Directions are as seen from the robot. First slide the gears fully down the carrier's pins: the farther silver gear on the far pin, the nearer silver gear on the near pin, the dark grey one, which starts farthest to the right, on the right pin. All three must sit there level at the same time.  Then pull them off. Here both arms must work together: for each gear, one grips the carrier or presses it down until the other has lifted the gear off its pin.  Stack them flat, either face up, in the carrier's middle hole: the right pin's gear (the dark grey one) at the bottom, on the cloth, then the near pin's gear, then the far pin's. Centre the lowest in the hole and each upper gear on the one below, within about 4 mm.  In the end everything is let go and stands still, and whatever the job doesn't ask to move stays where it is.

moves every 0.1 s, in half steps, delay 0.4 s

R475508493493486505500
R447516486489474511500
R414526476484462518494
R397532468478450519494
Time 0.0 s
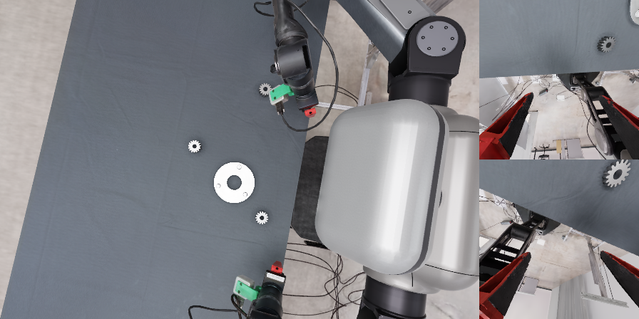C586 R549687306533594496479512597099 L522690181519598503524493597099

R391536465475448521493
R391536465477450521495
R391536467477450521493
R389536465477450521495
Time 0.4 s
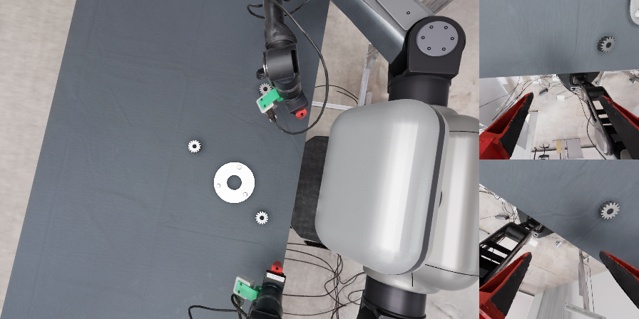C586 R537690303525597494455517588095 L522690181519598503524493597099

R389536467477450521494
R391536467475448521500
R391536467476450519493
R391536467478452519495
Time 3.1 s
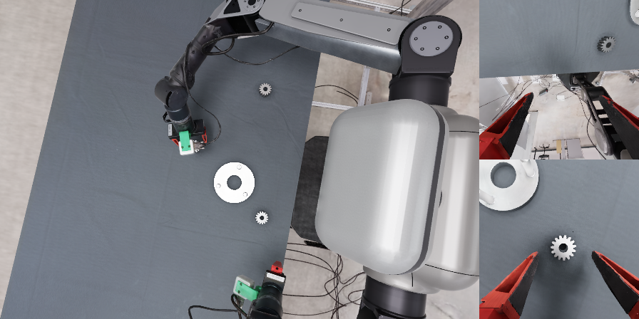C586 R461723279506591458401500485074 L522690181519598503524493597099

R498500496
hold
hold
hold
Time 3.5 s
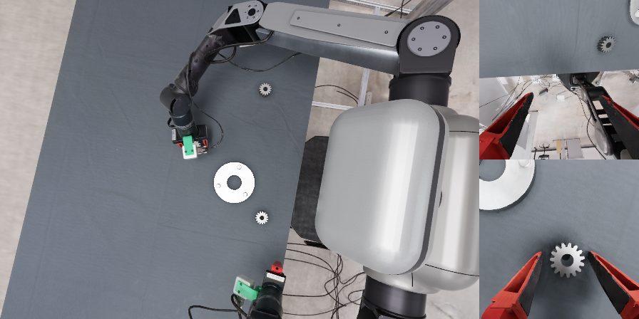C586 R462729276506590457401500485062 L522690181519598503524493597099

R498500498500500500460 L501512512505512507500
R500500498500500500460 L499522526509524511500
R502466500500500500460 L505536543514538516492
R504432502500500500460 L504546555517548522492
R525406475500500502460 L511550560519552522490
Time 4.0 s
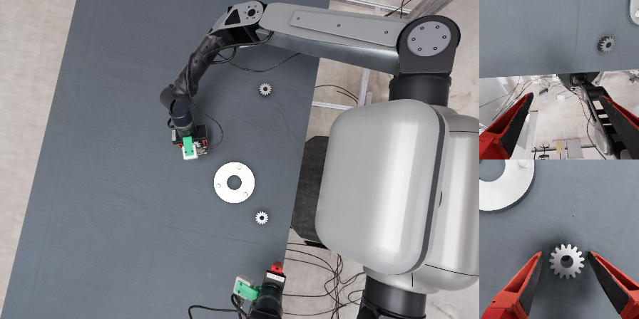C586 R462729276506590458401500485055 L521690181518598503525493596099

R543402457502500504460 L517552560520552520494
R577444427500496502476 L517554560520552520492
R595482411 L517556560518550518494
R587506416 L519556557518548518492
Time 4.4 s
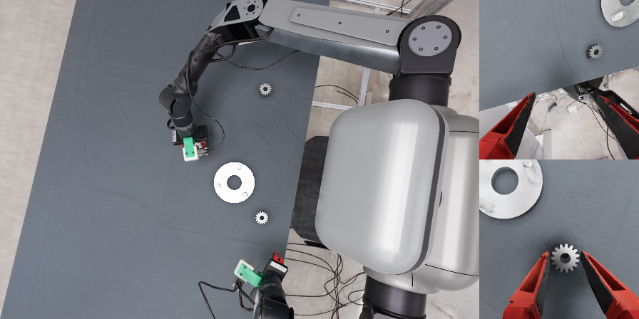C586 R464722274507590458401501485033 L518697189502599510551490585091

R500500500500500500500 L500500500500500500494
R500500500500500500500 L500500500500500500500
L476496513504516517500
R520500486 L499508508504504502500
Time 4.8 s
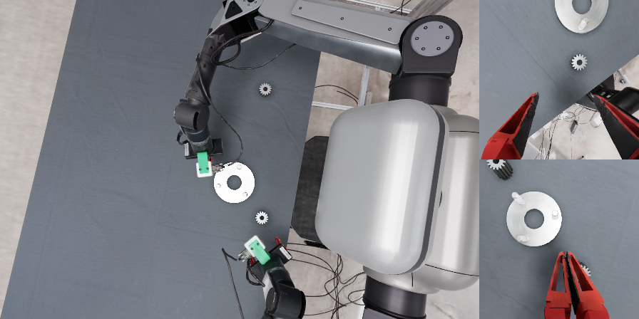C586 R475712263504591458401499488000 L517705199490597523578493562082

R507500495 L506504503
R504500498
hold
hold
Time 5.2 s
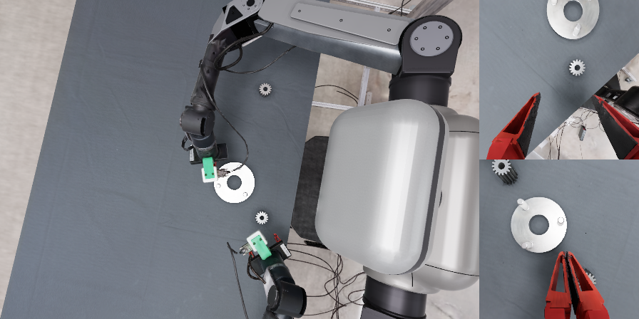C586 R479712259505591458401499486000 L516707203487595528584496554076

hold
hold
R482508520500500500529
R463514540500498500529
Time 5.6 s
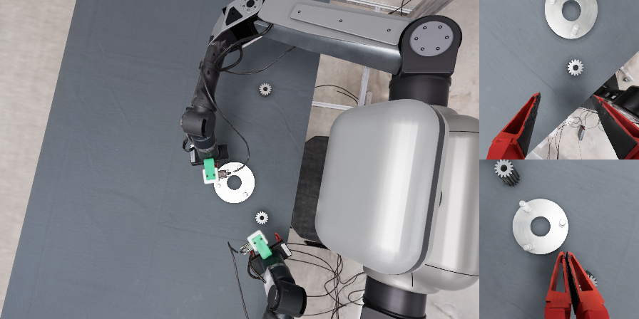C586 R479712259505591458401499486000 L517707203488595528584495554076

R442526564500500498540
R432534577500502498540
R442534566500504498534
R458534545500502498516
R480520520500500500505
R494506503
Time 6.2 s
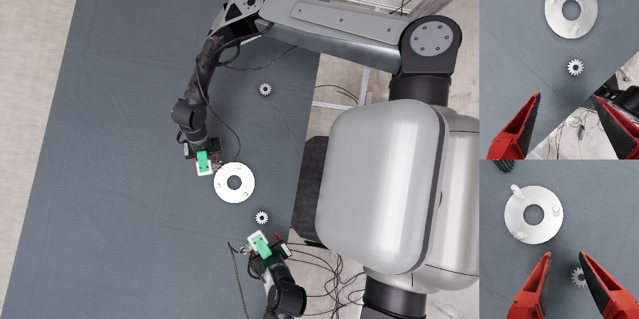C586 R473716266507590458402500482046 L517707203488595528584495554076

R498500496
R498500496
hold
hold
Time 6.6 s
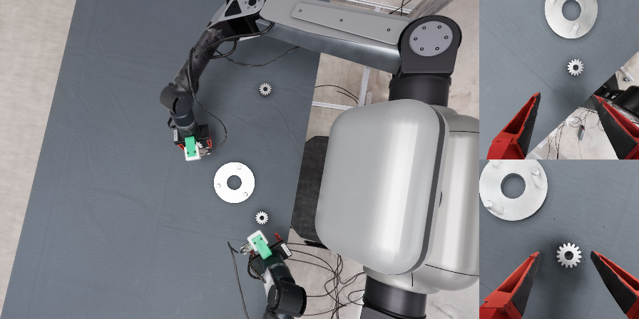C586 R465721275507591458401501484071 L517707203488595528584495554076

hold
hold
hold
hold
R492516501
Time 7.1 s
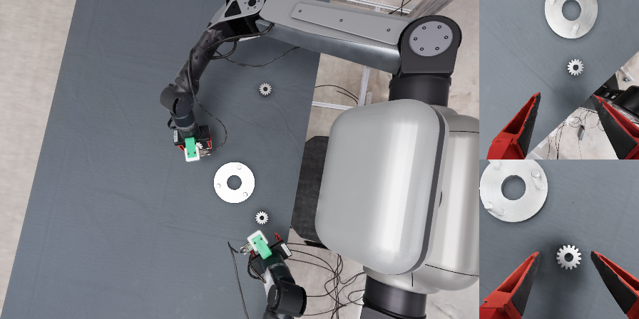C586 R465721274507590458401501484072 L517707203488595528584495554076

R486534500500502502500
R492542497500504500490
R501540492500500500490
R501524494500500500494
R500508496
hold
R498498502
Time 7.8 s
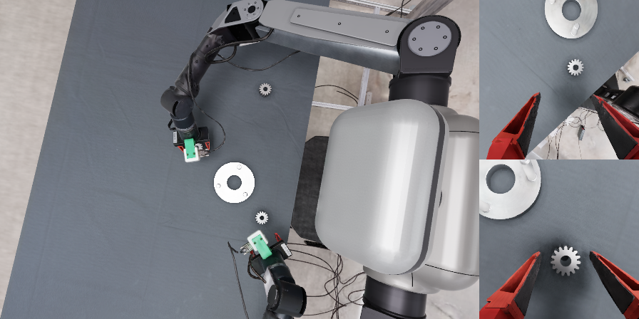C586 R464727274506590458401500485065 L517707203488595528584495554076

R496498503
R496500503
R498500502
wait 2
R500500500500500500460 L504516517503512504500
R500500500500500500460 L510530535509522507500
R502468500500500500460 L522546549513532508500
R504436500500500498460 L524554553515538512500
